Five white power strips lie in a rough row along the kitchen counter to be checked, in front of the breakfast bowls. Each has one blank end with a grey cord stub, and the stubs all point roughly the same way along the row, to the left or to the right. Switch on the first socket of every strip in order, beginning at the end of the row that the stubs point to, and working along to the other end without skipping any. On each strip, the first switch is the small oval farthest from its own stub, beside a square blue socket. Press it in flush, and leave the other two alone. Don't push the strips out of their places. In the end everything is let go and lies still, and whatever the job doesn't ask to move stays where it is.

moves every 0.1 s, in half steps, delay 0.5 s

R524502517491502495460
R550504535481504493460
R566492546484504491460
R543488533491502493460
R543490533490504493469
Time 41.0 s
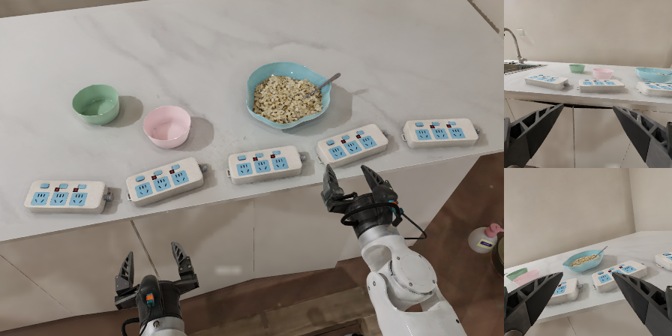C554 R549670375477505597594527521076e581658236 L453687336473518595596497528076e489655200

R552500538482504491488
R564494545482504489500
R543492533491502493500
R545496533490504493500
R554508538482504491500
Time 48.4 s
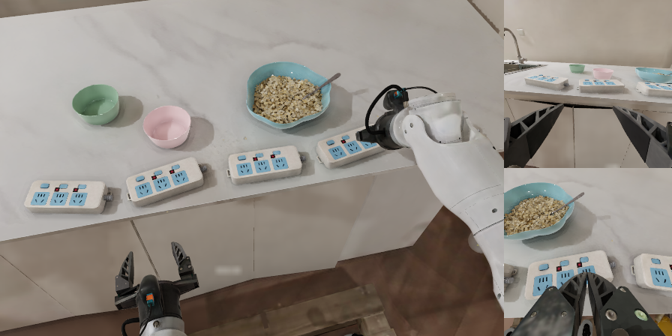C554 R567683406486580558597501523000e602637294 L453687336473518595596497528076e489655200

R474492495e512486508
R480492496502496501500
R491488502
R491488502502496499500
R488492499e513480512
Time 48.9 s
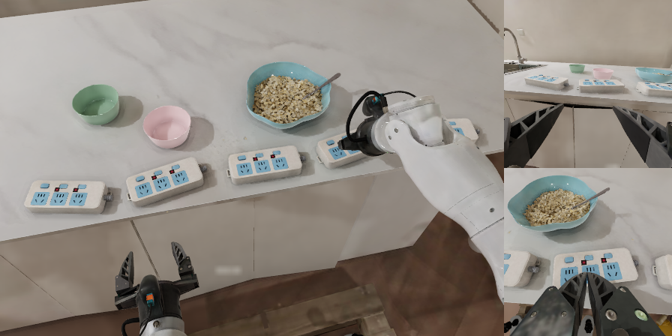C554 R558684402482582555595500530000e604635295 L453687336473518595596497528076e489655200

R486492498e515476513
R497486503502498499500
R498486506
R499490504
R501492504e507488506
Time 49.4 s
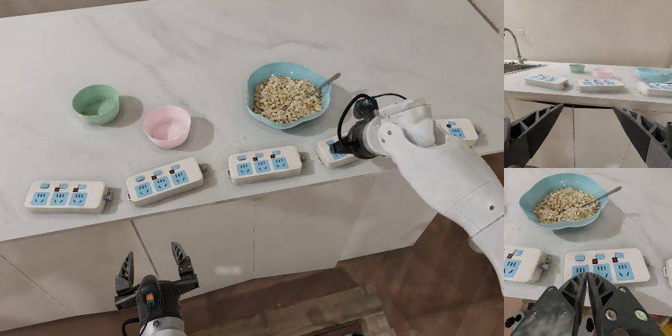C554 R552685399480582553594501533000e605634296 L453687336473518595596497528076e489655200

R501492504e507488506
R508490508
R506490508
R501496502
hold
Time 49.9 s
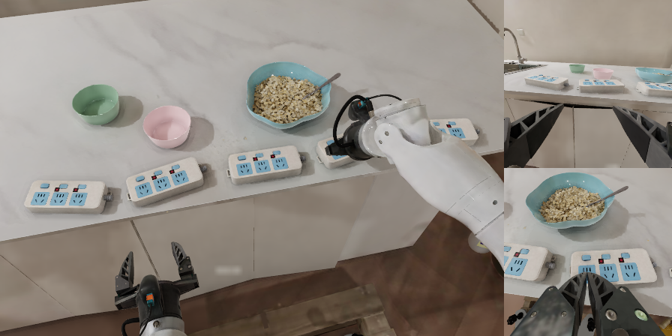C554 R551685399479582553594501535000e606631297 L453687336473518595596497528076e489655200

hold
hold
hold
R494504513
R487508525
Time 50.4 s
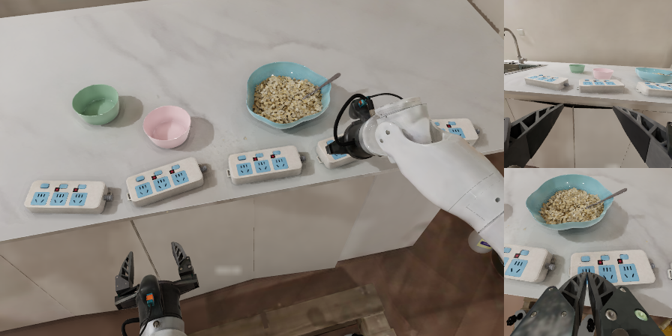C554 R552683400480582554594500534000e607630298 L453687336473518595596497528076e489655200

R482512532
R479512531e474476532
R486506519e489476524
R495504517
R497510518
R495520511
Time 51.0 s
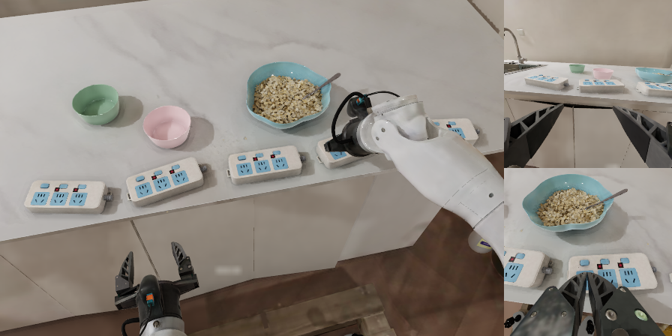C554 R550686404480582554594500534000e604628301 L453687336473518595596497528076e489655200

R492510506
R496510501
R496514499e502488509
R499518498e502488509
R509512505
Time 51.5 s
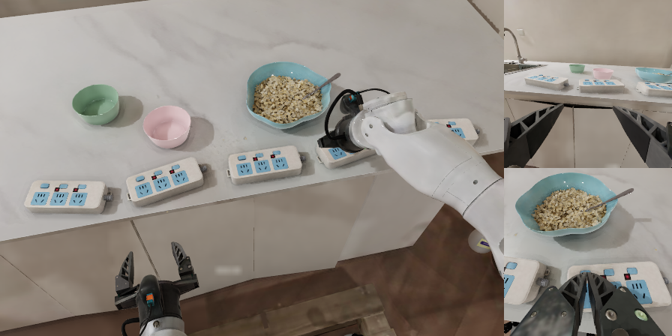C554 R549688408480582554594500534000e601626305 L453687336473518595596497528076e489655200

R506514502
R503514497
R502514494
R502514494
R502514492
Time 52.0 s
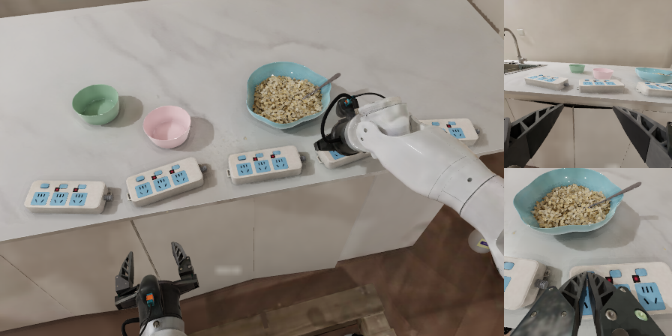C554 R548691408480581554594501534000e600624306 L453687336473518595596497528076e489655200

R502512492
R502512492
R502514492
R502514492
R502488492
R502462492
R476456489
R449464481500502500500
R433476473
R426490469499500502500e477504506
R426498469e475504507
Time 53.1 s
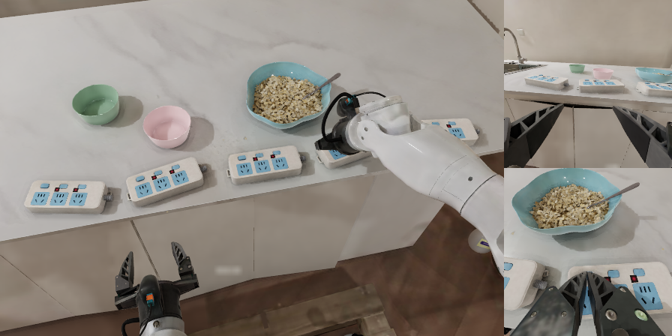C554 R548687407481582554594500534000e600624306 L453687336473518595596497528076e489655200

R425494470
R420492473499500502500
R419498469499502502500
R420502467
R421506465499500502500e459504505
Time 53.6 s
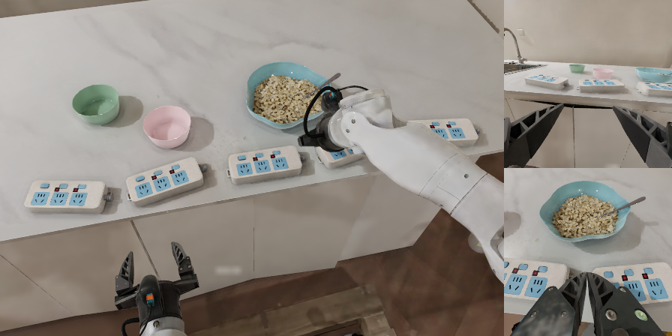C554 R535683402482582554595500531000e597625306 L453687336473518595596497528076e489655200

R420506467e457502506
R429500474500500500500
R451498482
R459504482
R465506486
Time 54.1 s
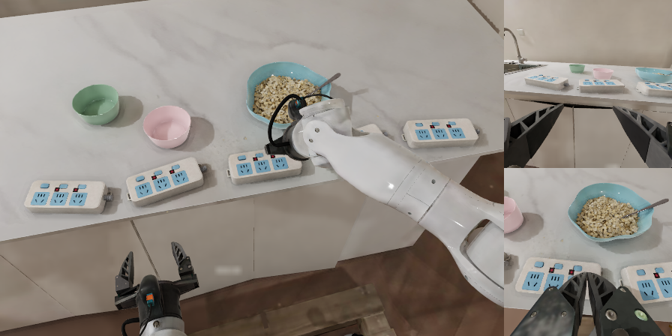C554 R518682395483582555596500529000e587628307 L453687336473518595596497528076e489655200

R463506483500502500500
R470502487
R474504489e484494504
R482506491e488494505
R485500496
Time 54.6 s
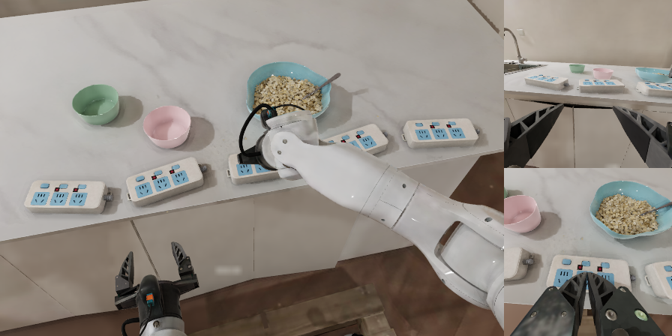C554 R506682391483582555596500529000e580629308 L453687336473518595596497528076e489655200

R485500496
R483502493
R485502494
R490502497
R494502498
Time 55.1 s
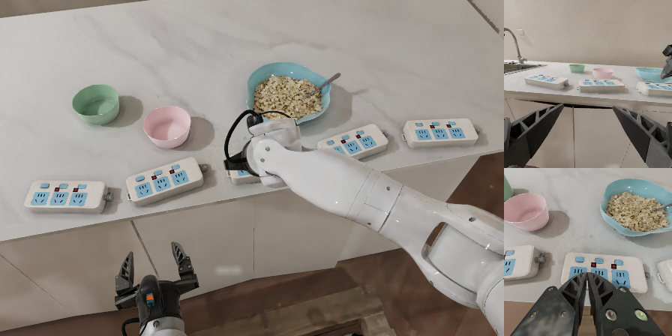C554 R500683388484582555596500528000e576629308 L453687336473518595596497528076e489655200

hold
hold
hold
hold
R494506513
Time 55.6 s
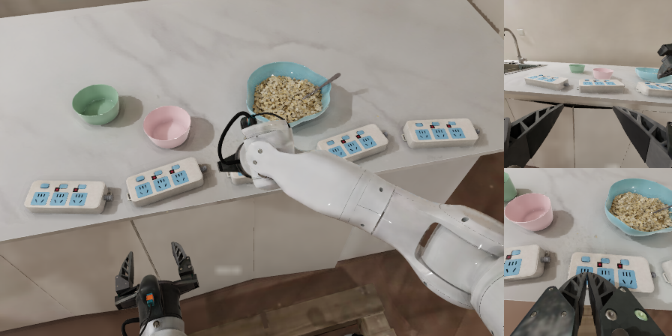C554 R498683387484582555596500528000e573628308 L453687336473518595596497528076e489655200

R490510528
R488510534
R487510532
R491506518
R492508512
R492514512
R495518511
R496510507
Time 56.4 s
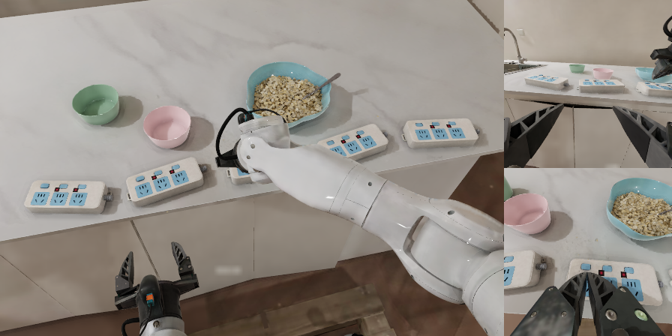C554 R496686393484582555596500528000e569626309 L453687336473518595596497528076e489655200

R498508501
R498510499
R499516498
R499518496
R499520496
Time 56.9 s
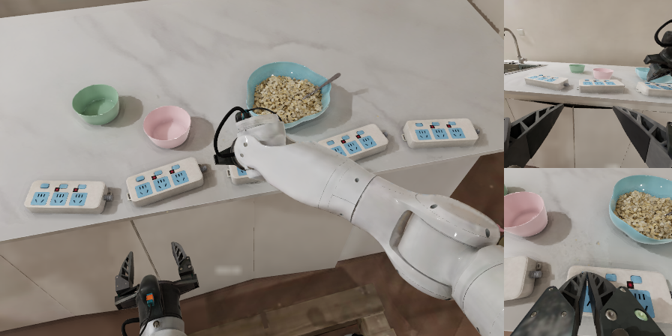C554 R495689396484582555596500528000e565624309 L453687336473518595596497528076e489655200

R499514496
R502512494
R502512492
R502512492
R502512492
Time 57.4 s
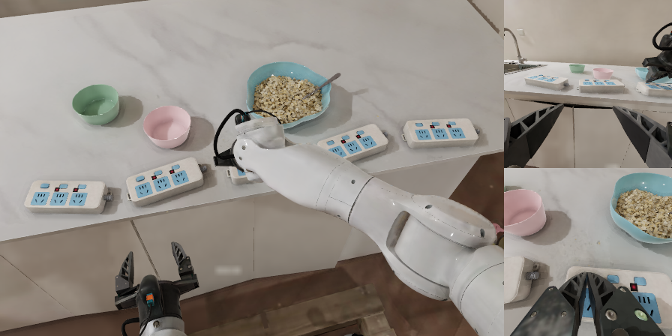C554 R495691397484581556596500528000e564624309 L453687336473518595596497528076e489655200

R502512492
R502512492
R502512492
R502488492 L495480519487498496460
R502462492 L488458536471496492460
R507448491499500502540 L482434557474496490460
R512446487499500502540 L482442563474496490460
R522458475500500500540 L478456569472496490469
R526468468500500500540 L475460572472496490486
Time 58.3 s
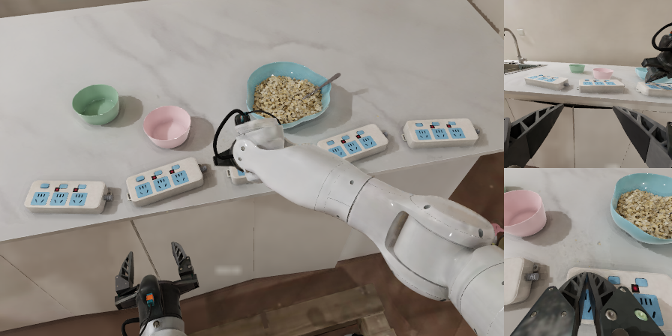C554 R495690396484582555596499528000e565625309 L452688336473525593596498529063e489656203

R529474464500500500532 L473476573471496492500
R531476463500500500517 L474484576471496492500
R519488476 L483490547485496496500
R519492478 L486498542493496496500
R515496485e521500500 L492512523494498498500e532484540
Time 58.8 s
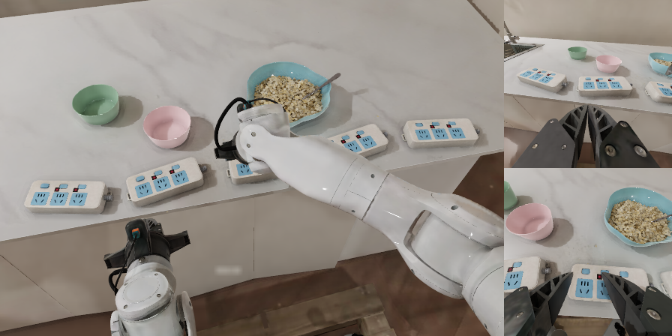C554 R497678391484582555596500528059e571626309 L448679351474554580595498532000e486658223

R508500494e512498501 L497502512e528490525
R504500501
L496500499
hold
hold
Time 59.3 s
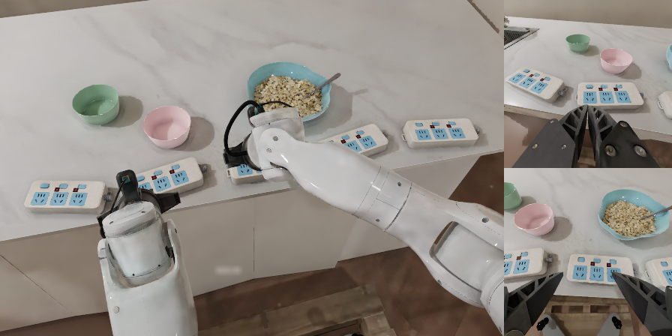C554 R502674385484582555596500528075e579628308 L443678363473565571594500535000e484656243

hold
hold
hold
hold
L492506521496498499500
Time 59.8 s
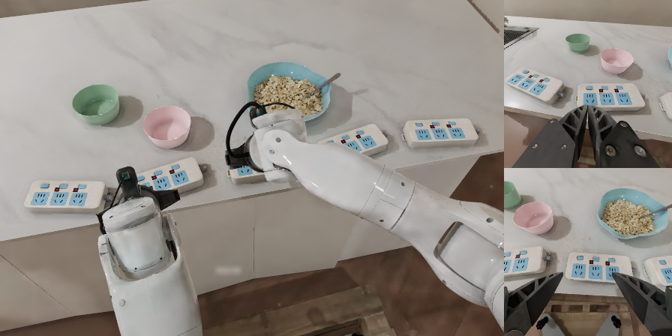C554 R502674385484582555596500528075e580628308 L444678363474566571594499535000e487654248

L486512542492498498500
L485512552491498495500
L483514551491498495500e490468564
L486518550491498495500
L483520545492498498500
L488512528
L491518516496500499500
L492524512494500498500
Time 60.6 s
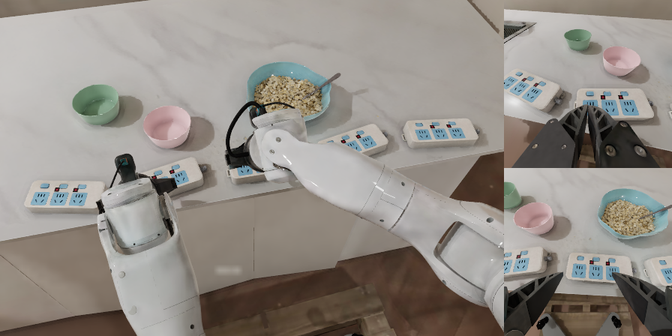C554 R502674385484582555596500528075e580628308 L441681372475571566593499537000e487650256

L492524512
L492518512496498501500
L495512505
L498506501
L498510499
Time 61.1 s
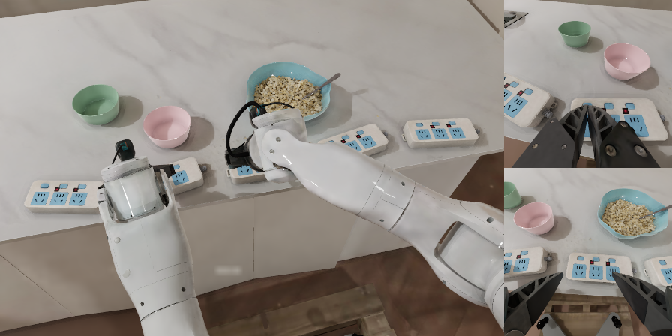C554 R502674385484582555596500528075e580628308 L439687379476575562593499537000e483644265

L499516498
L499520498
L497522495
L498516493
L498514491
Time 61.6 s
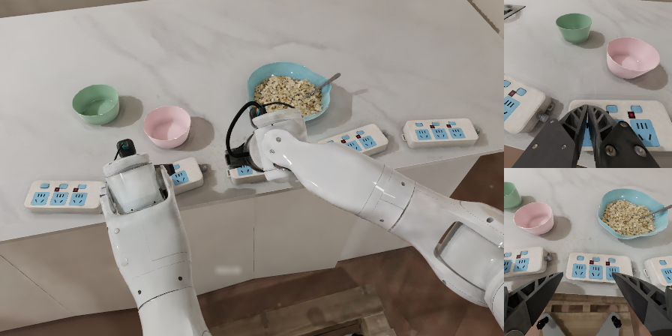C554 R502674385484582555596500528075e580628308 L439690381475576561593500538000e482642268

L498514491
L498514491
L498514491
L498514491
L498514491
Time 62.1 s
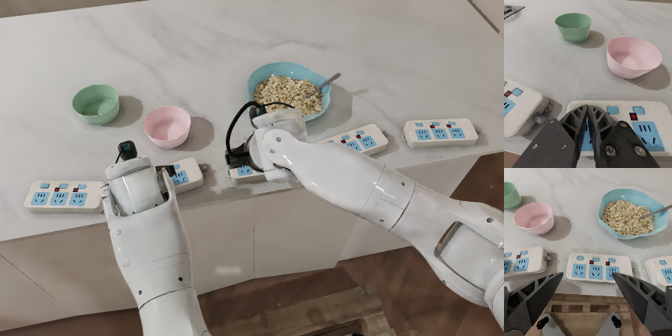C554 R502674385484582555596500528075e580628308 L438691381475575562593500538000e481643267

L498514491
L498488491
L498464491
L471456492504502501500
L449458490508502502500
L435472480505500504500
L440482483505502504500
L433488481505502504500
L431492478505502504500
L433494479505502504500
L431496478505502504500
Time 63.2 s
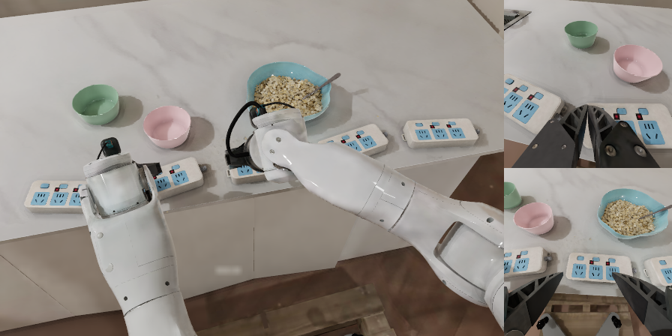C554 R502674385484582555596500528075e580628308 L429683377476574563593499537000e476644265

L431498478505502504500
L429502478505500504500
L432504477505500504500e470498487
L438502478
L460500487
